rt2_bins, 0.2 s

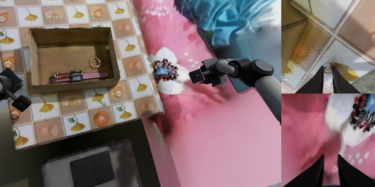R 349 -483 175, 0 1 -100, 100 7 0, 21. L 497 202 24, 22 -25 -94, -47 82 -32, 12. Camera 213 5 798, 19 -32 -93, -26 -93 27

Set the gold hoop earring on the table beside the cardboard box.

0 128 128 128 128 128 128 196 128 128 125 128 128 128 232
